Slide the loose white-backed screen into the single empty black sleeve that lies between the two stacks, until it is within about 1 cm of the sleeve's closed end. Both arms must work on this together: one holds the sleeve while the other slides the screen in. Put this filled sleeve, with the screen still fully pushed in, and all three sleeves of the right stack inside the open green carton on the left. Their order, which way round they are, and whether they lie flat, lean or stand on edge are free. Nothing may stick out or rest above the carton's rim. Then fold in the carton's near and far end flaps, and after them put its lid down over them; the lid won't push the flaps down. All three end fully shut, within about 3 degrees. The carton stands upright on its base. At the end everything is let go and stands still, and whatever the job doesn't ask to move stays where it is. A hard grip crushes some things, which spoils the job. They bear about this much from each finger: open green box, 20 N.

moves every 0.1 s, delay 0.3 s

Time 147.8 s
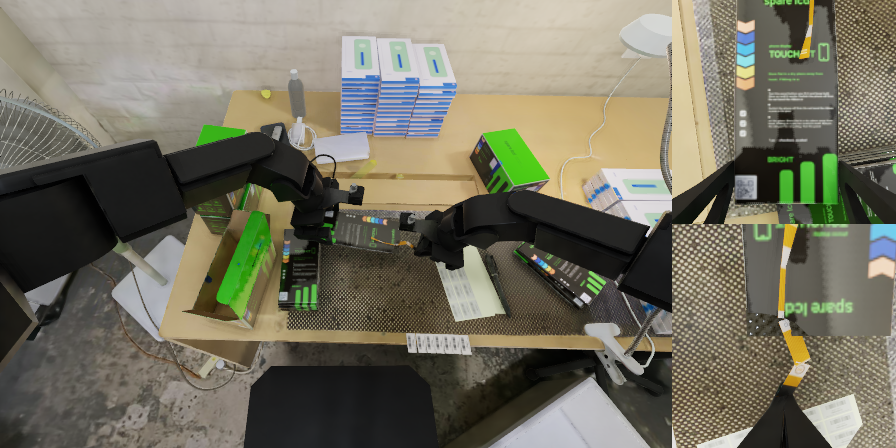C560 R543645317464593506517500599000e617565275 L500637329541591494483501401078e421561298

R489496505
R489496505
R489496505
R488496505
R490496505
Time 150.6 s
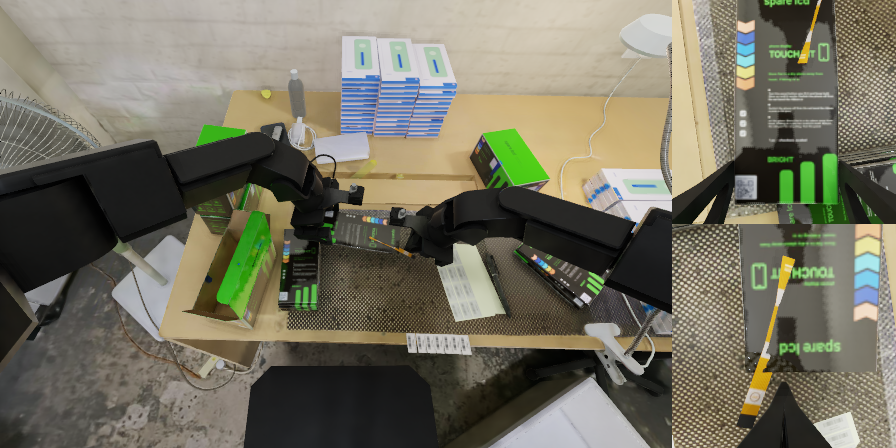C560 R540643318461592507518500598000e615565276 L500637329540591494483501401078e421561298

R511502490
R511503488
R510503487
R509504486
R507504488
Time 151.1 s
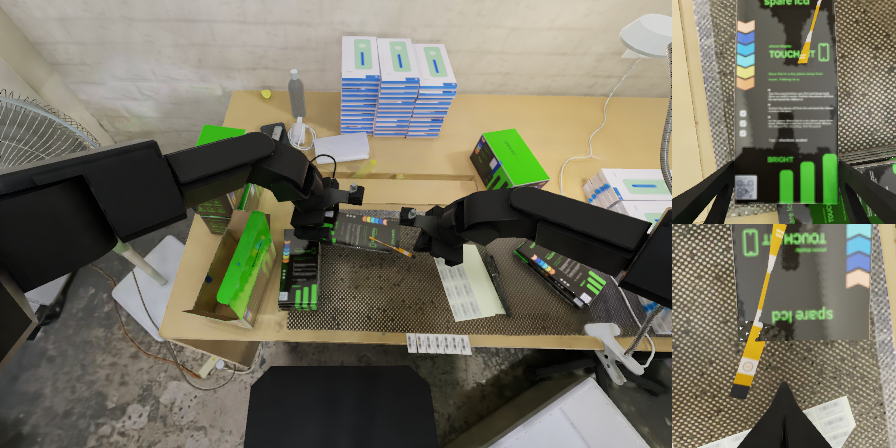C560 R544643318462592508519499598000e618564275 L500637329541591494483501401078e421561298

R505504489
R503503490
R503503490
R502502493
R501501497
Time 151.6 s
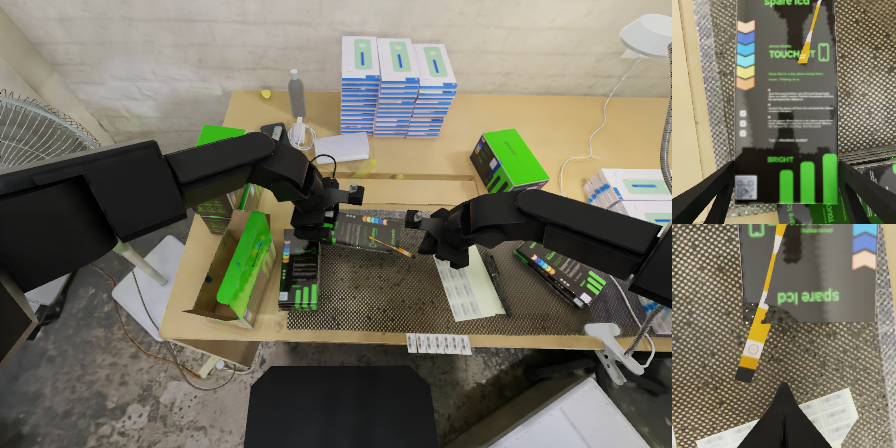C560 R546644317462592508518499598000e619563274 L500637329541591494483501401078e421561298

hold
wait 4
R499497495500508500530
R497495490500517500530
R491493484499517502523
R487492486500513502505
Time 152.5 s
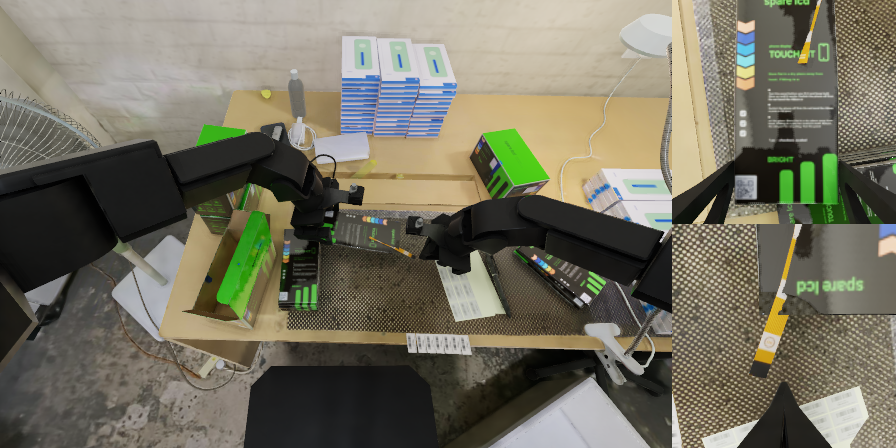C560 R547645315464593508520499598004e620564272 L500637329541591494483501401078e421561298

R485491497500508503500
R487493502500504503500
R490496506500503501500
R488497505
R485497505
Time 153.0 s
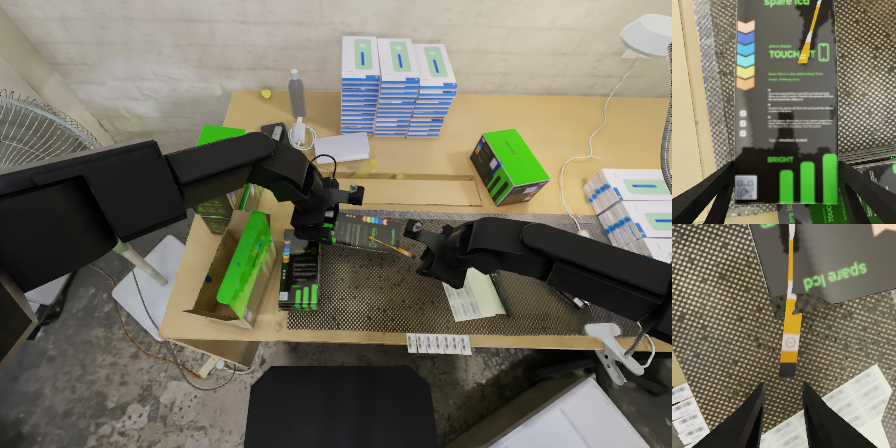C560 R545644310467593516542499591029e622567265 L500637329541591494483501401078e421561298

R487497506500502502500
R491497507
R494497505
R496497505
R496497505
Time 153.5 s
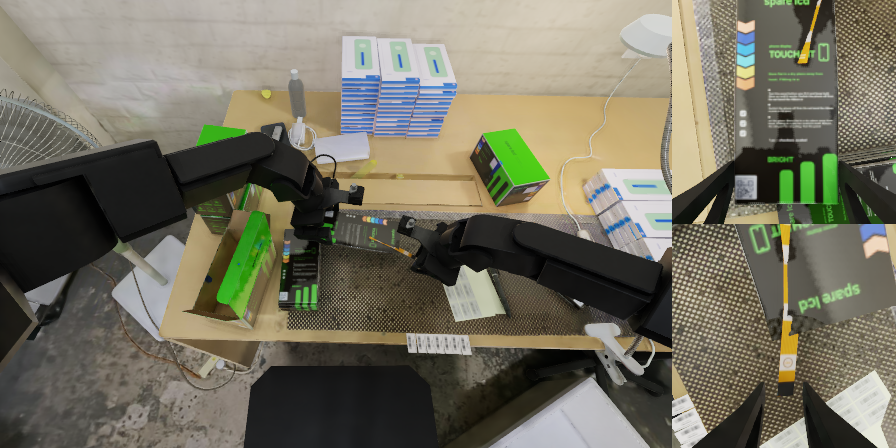C560 R542643311467593517544499590029e620569266 L500637329541591494483501401078e421561298

R496497505
R496497505
R497497504
R499498503
R500499502
hold
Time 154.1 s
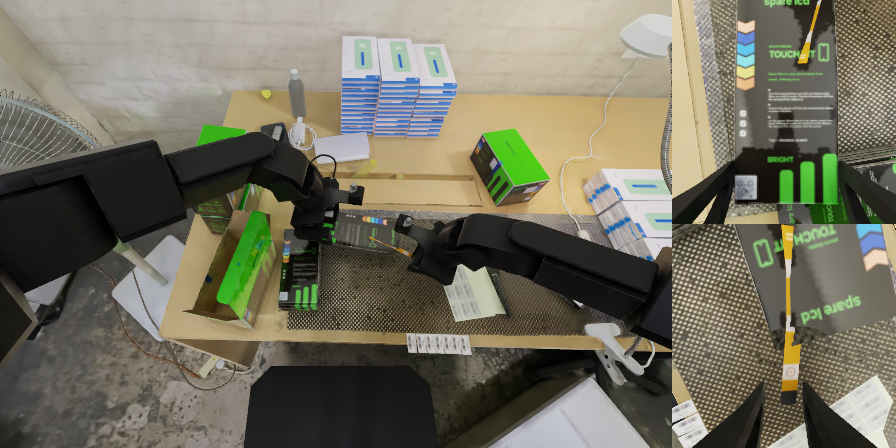C560 R541643311466593516544500590029e619569266 L500637329541591494483501401078e421561298

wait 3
R499499501500500500478
R498499501500500500478
R498499501500500500489
R499498502501500500505
R499498503501499500505
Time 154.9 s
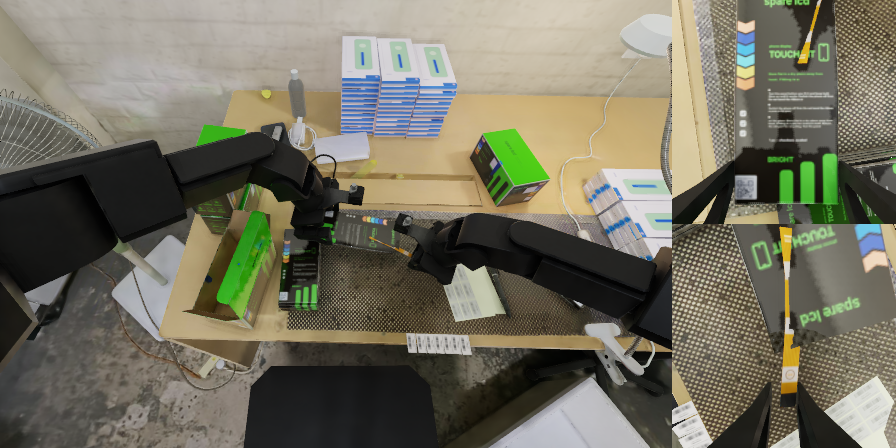C560 R540643311466593516544501590011e619570266 L500637329541591494483501401078e421561298

R498498503500497500500
R497498506501495500500
R495497510501494500500
R495498510501492499500
R494500509501491499500
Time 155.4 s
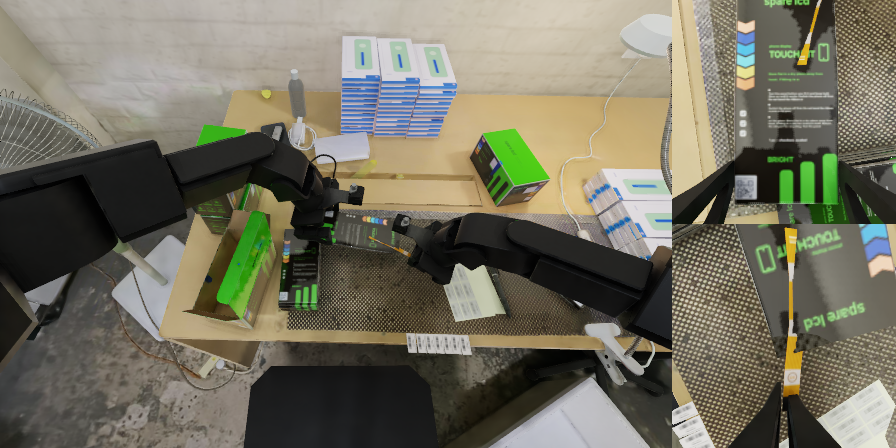C560 R540643312466593515542501591005e618570267 L500637329541591494483501401078e421561298

R495500508500491499500
R497500508500491499500
R499500508501493499500
R499501506501493498500
R498501505501492498500
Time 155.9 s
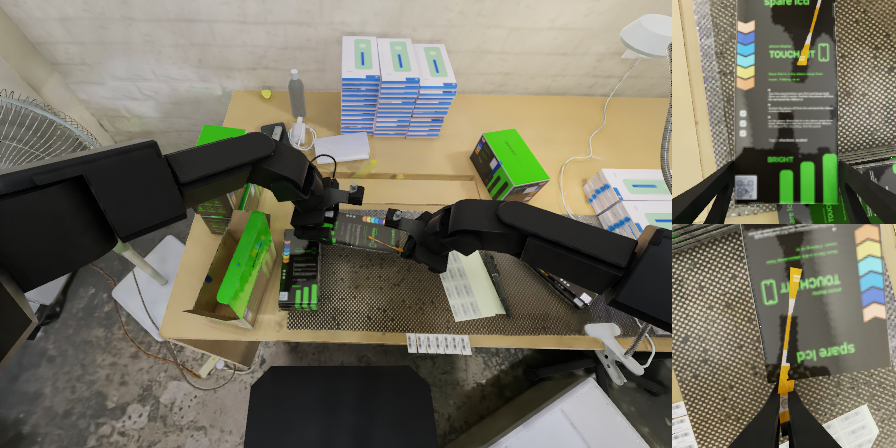C560 R536642315463592510529501596005e616568273 L500637329541591494483501401078e421561298

R496500506501492499500
R499500506501496499500
R502501503
R502501500
hold
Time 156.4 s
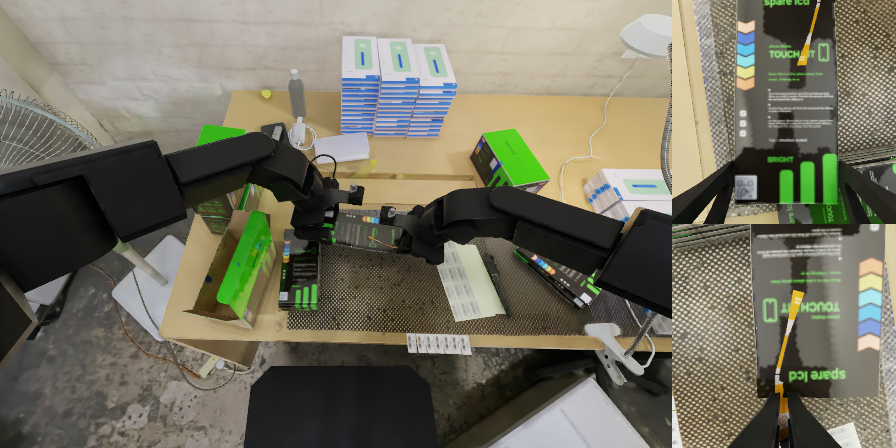C560 R534642318462592506518501598005e613567277 L500637329541591494483501401078e421561298

hold
hold
hold
hold
hold
hold
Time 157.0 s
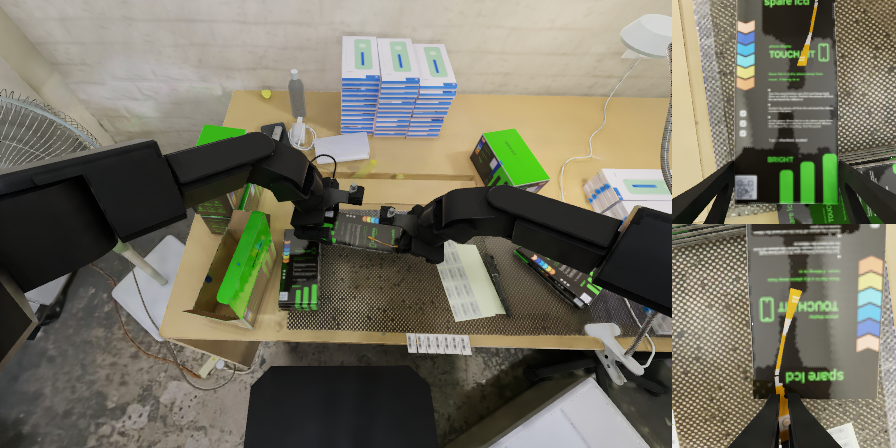C560 R534642318462592506517501598005e613567278 L500637329541591494483501401078e421561298

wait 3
R506499499
R511500498
R512500498
R512500498
R509500498
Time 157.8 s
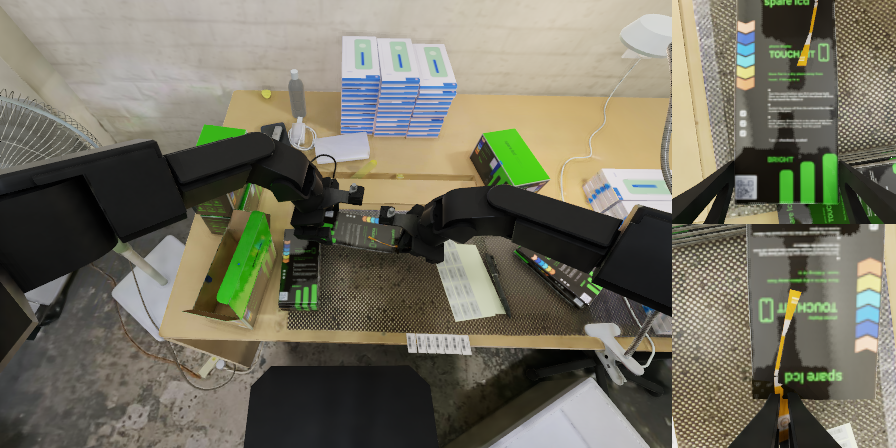C560 R534642318462592506517500599005e613567278 L500637329541591494483501401078e421561298

R507500497
R510500497
R511500497
R510500497
R506500497
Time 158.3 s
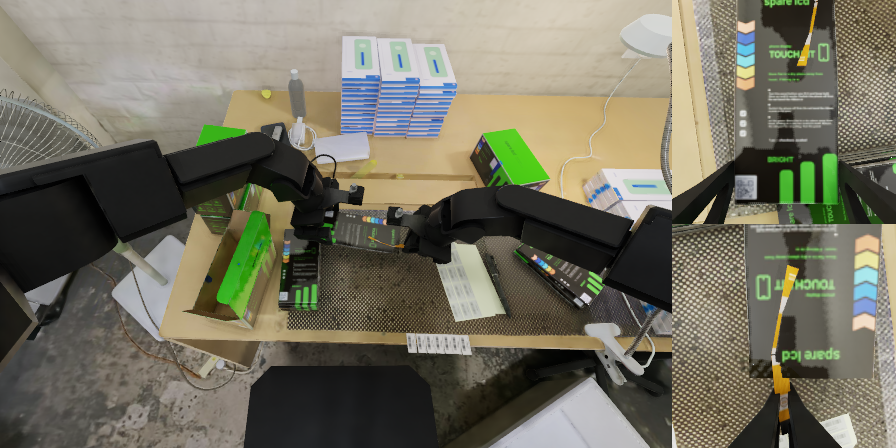C560 R538642318462592507517500599005e615565277 L500637329541591494483501401078e421561298

R504500497
R502500497
R502500497
R502500497
R502500497
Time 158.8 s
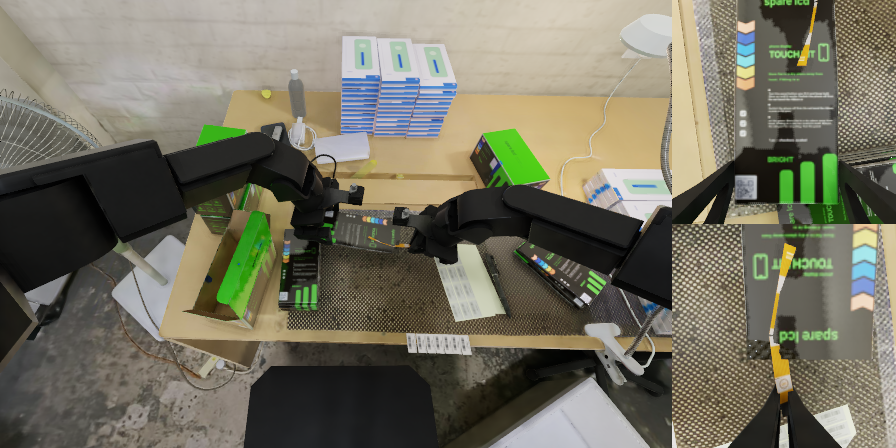C560 R541642318462592507517500599005e616564276 L500637329541591494483501401078e421561298

R502500497
hold
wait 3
R499499499500499500495
R499499499500499500495
hold
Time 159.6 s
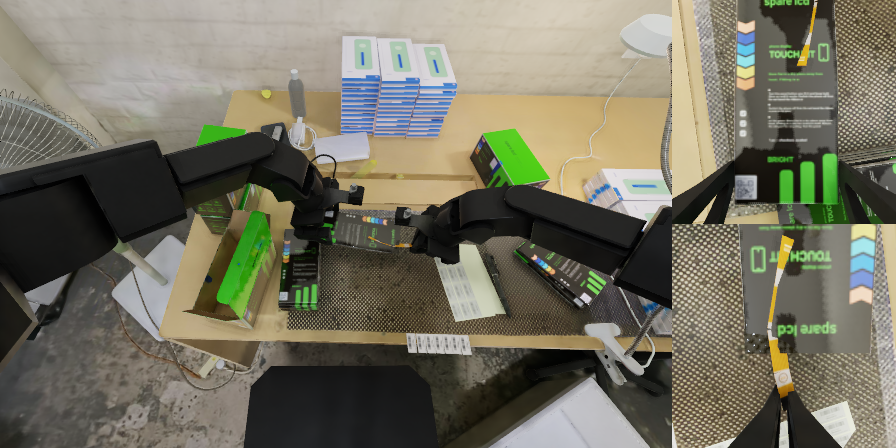C560 R542643318463593507517500598005e617564276 L500637329541591494483501401078e421561298

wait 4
R497499501
R495499501
R492499501
R491499501
R487498501
R485498501
R486498501
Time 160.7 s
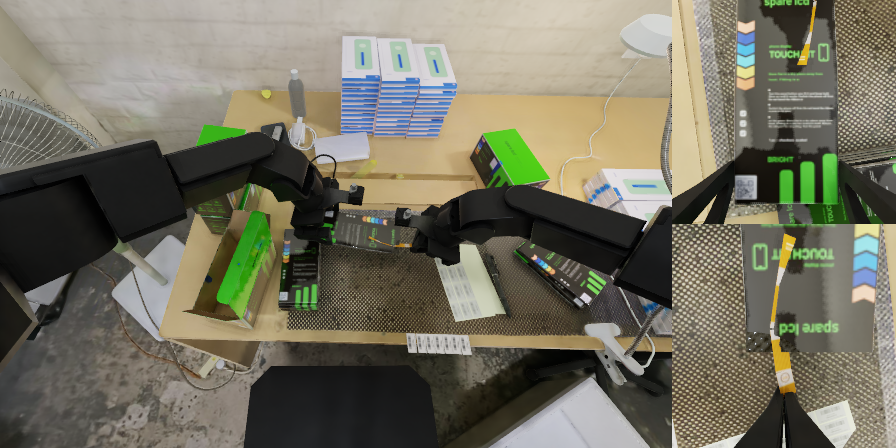C560 R542643318463593507517500599000e616564276 L500637329541591494483501401078e421561298

R487499501
R490499500
R490499501
R489499501
R489499501
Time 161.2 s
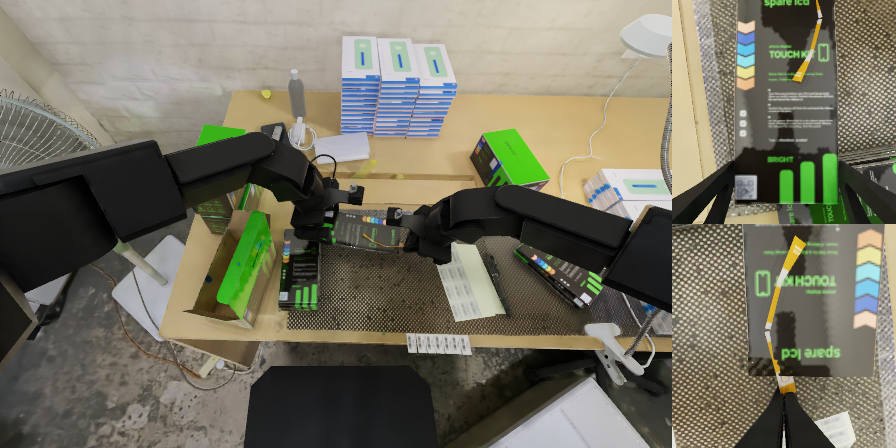C560 R538643318463593507516499599000e614566277 L500637329540591494483501401078e421561298

R492499500
R496499501
R497499501
R497499501
R497500500
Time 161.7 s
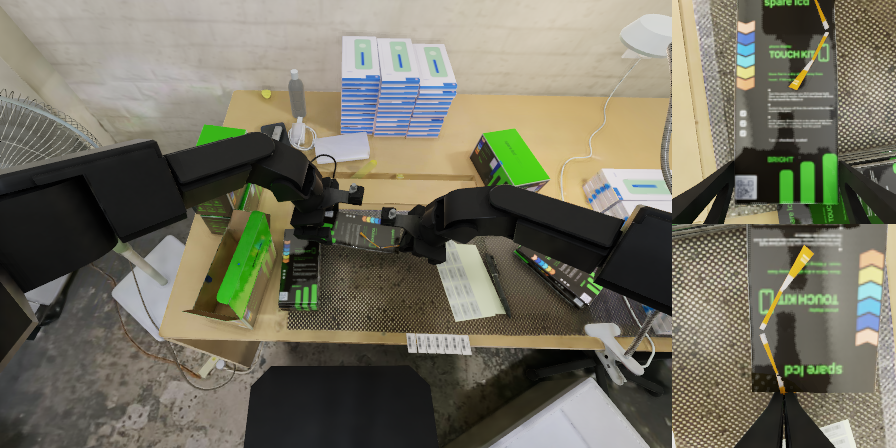C560 R535643318463593507516499599000e613566278 L500637329540591494484501401078e421561298

R497499501
R498499500
hold
hold
hold
hold
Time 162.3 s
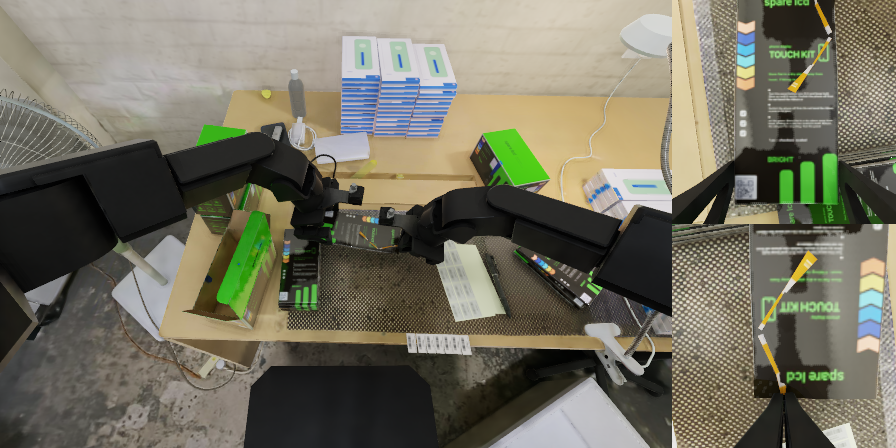C560 R534642318463593506516500599000e613566278 L500637329541591494484501401078e421561298

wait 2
R505499500500500500540
R509499500500501500540
R522499499499503499540
R532499497499505498540
R548499497498509495540 L500499498
R551497494497512494540 L500499497
R556496494496516493527 L501499488
R559497490494518493513 L501499481499501499490
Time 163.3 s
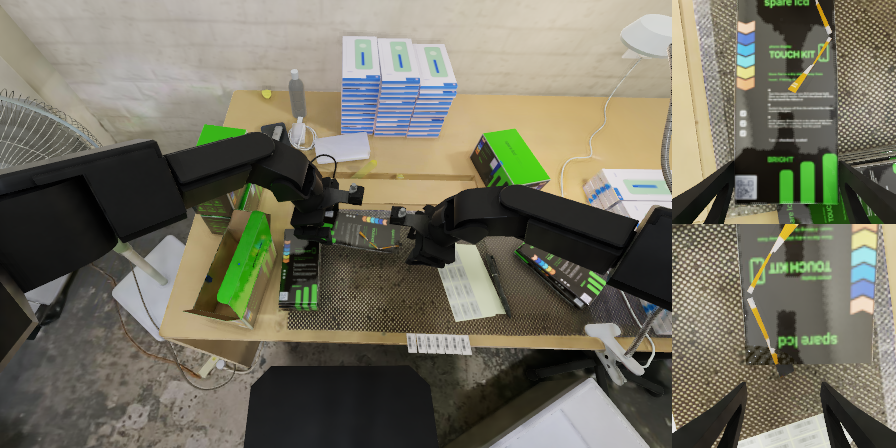C560 R542643318465593507521501598065e617564276 L500637329541591494483501401078e421561298

R561497490494519492500 L500500466498503498490
R561496492495520492500e522487472 L498503458498503499490
R561497491495518492500e519488473 L500501451498503498490
R560500490494517493500 L502499450498503498490
R564504492495516493500 L502499449497504498490
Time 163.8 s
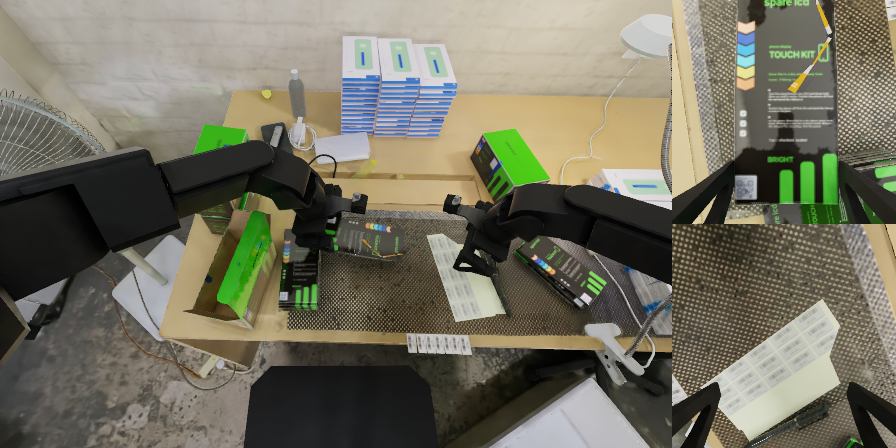C560 R570640318480598508550503587099e628556267 L501635322541591494482502402078e418562295

R569507493496516492500 L502499450497504498490
R570511490496515493500 L500500455498504498490
R567513489496513494500 L499500459498504498490
R563514490496511494500 L498501472
R559515491496509495500 L498501480
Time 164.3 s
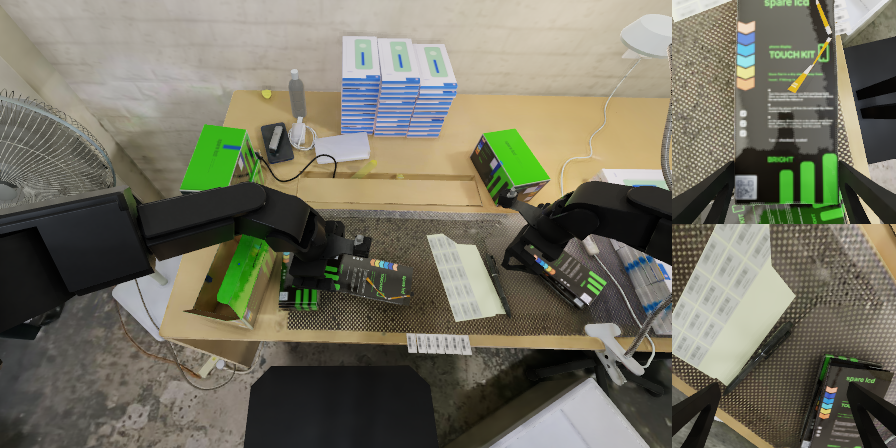C560 R598640317492600504571502571099e635550259 L502635302543590491478501403078e411567288

R551517492497507496500 L498501489
R546518494498505496500e498507498 L496502492
R528511495499503497500e498506498 L496503495
R511506496500503500500 L496504495
R501504493 L496503495
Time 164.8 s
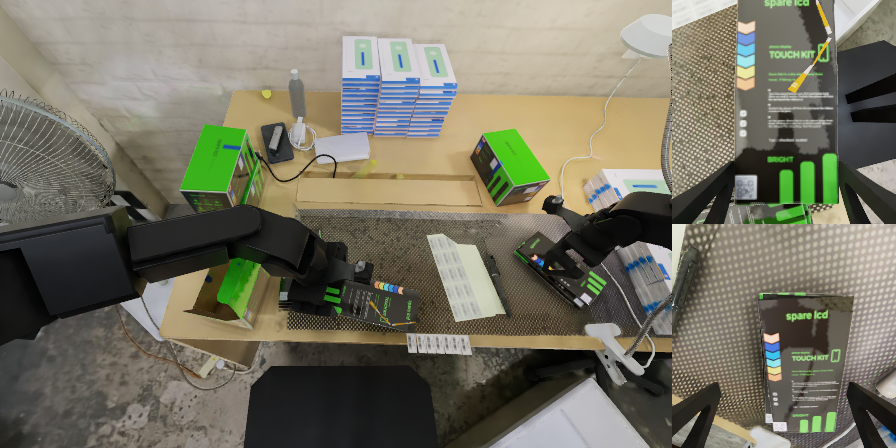C560 R622646315498600501579501561099e636548257 L503634293545589489475501403078e409570284

R501504493 L496503495
R501504493 L497503496
R501504493 L499501498
R501502495
hold
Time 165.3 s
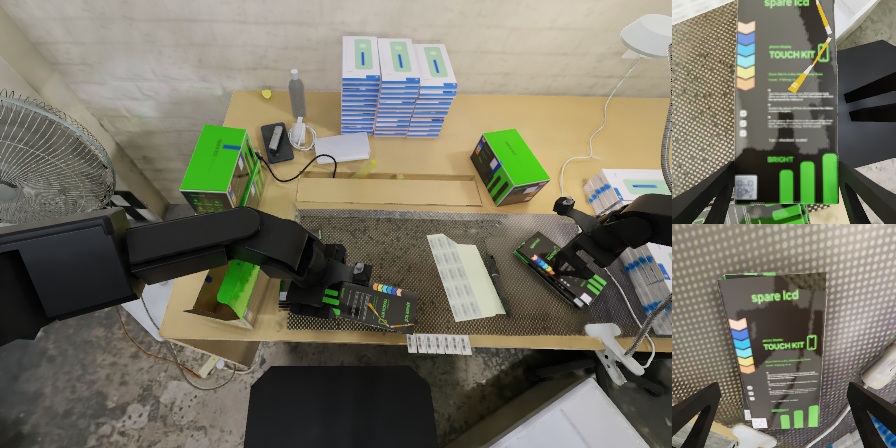C560 R627648315500600502581499559099e636549257 L502635292544589489475500403078e409570284

hold
hold
hold
hold
hold
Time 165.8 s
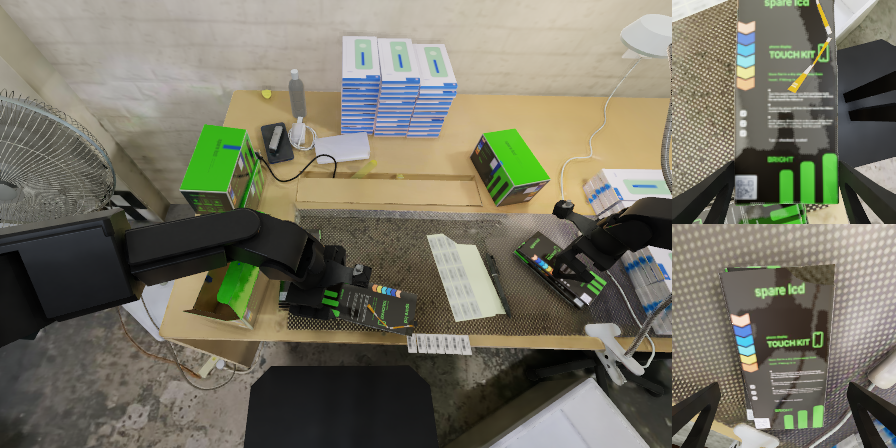C560 R627649314499600501581500559099e636550257 L502635292544589488475500403078e409570283

hold
R501505500
R500511499
R499516499
R498518498
R500512498
R501510496
R501510497
R499512496
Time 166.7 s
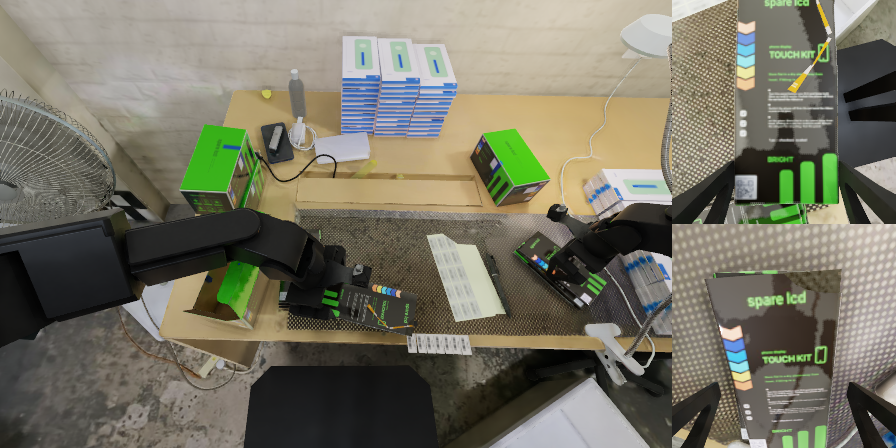C560 R627654315499600502581500559099e634553258 L502635292544589488475500403078e409570283

R498509497
R499508496
R499508496
R498510496
R497509496
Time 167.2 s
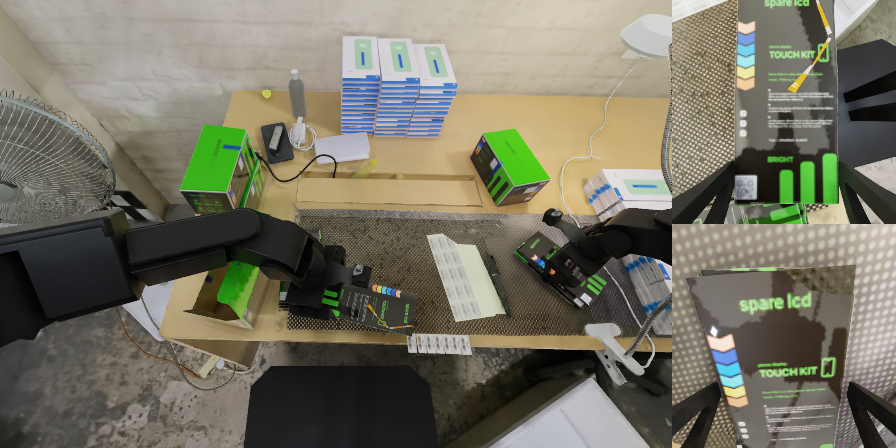C560 R627657315499600502581500559099e632555259 L502635292544589488475500403078e409570283

R499506497
R500503497
R500502497
R499501498
R499501498
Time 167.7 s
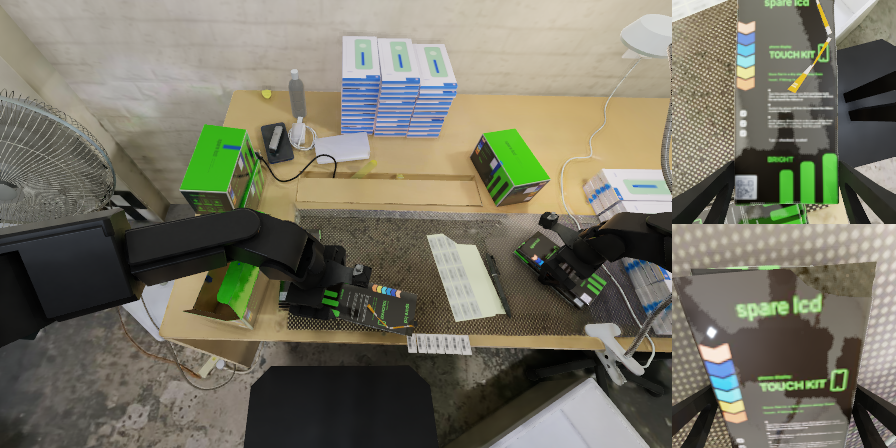C560 R627660314499600502581500558099e631556260 L502635292544589488475500403078e409570283

R499501498
R499501498
R499501498
R499501498499500499460
R499501498499500499460
R499501499499500500464
R499501499499500500472
R500501499499500500472
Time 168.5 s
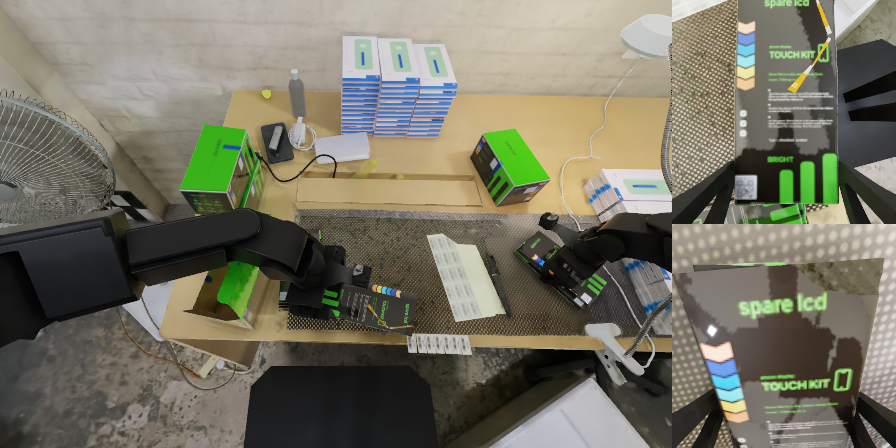C560 R627660314499600501581500559083e631556260 L502635292544589488475500403078e409570283

R499501499500500500472
hold
R499501498
R499499498
R498498498
R496491498
R495485498
R482479501500497501490
R475476505501495501490
R454477509502491503490
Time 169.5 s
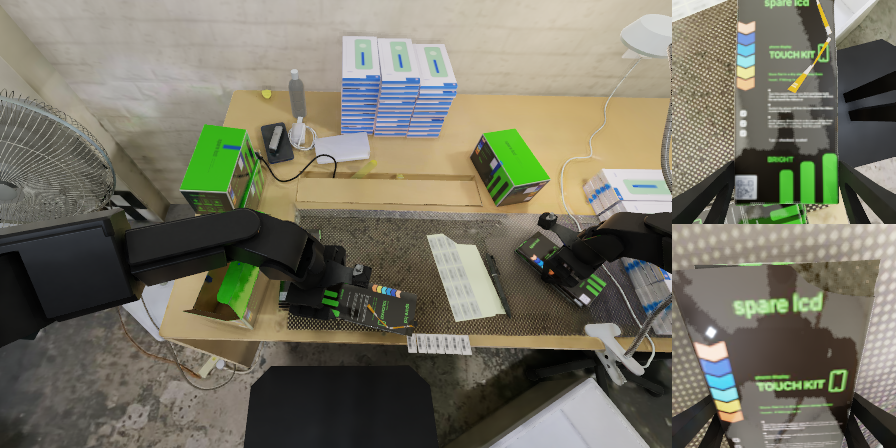C560 R626659313500600500581500559079e631556260 L502635292544589488475500403078e409570283

R443480510502489503490
R435482511502487503490
R434484512502487502490
R430488513502486503490
R429488515502485503490
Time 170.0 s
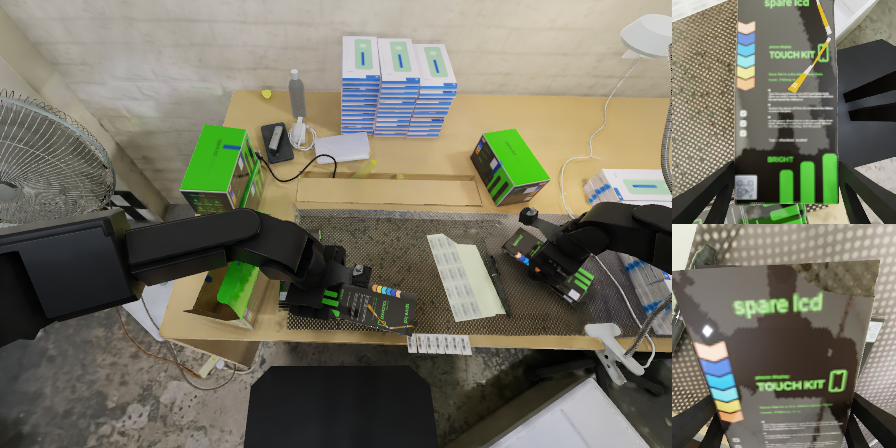C560 R612652313502600499575500567079e633555259 L502635292544589488475500403078e409570283

R434488518503485502490e479519517
R435489518504486503490e477520518
R433491516503487504490
R436491513502486502490
R437490517503486502490
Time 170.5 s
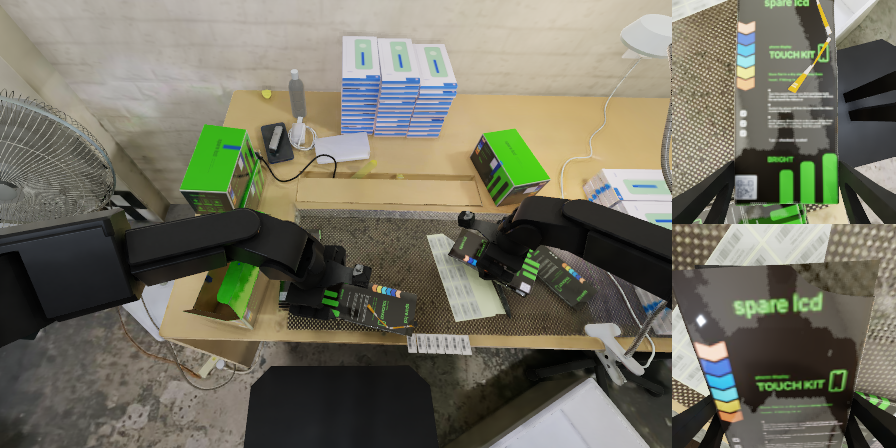C560 R582651315502600497557501582079e625563265 L502635292544589488475500403078e409570283

R437489518503487502490
R442494515502489501490
R447499515502491501490
R458507514502495500490
R465510514502497499490
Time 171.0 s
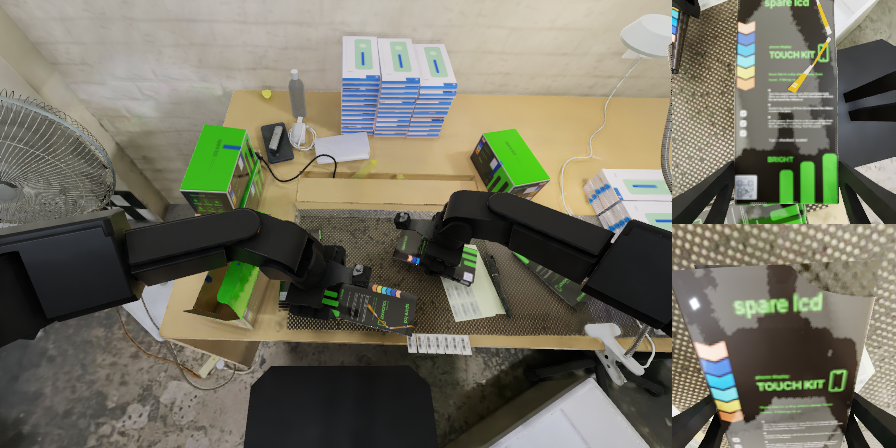C560 R552651318499600498537502593079e610572275 L502635292544589488475500403078e409570283

R475510512
R482508513
R494506514
R500506512
R503501511
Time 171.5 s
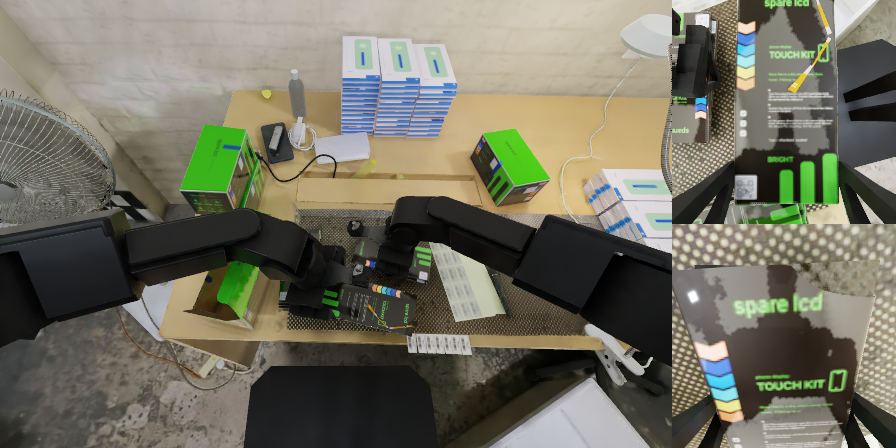C560 R532658319499600498529502596079e594578282 L502635292544589488475500403078e409570283

R504501510
R505501509
R506501509
R506501509
R506501509
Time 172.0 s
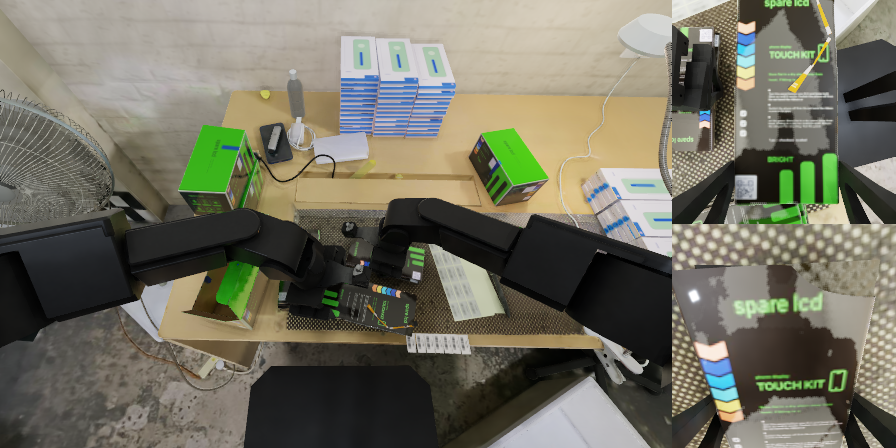C560 R529661316498600499528502596079e591581280 L502636288544589488475500403078e408571280

R506501509
R506501509
R505499508501501498518
R505498506501501498518
R504493505501501498516
R506487506501501499505
R504477505501501500500
R505470506
R519469507503504502500
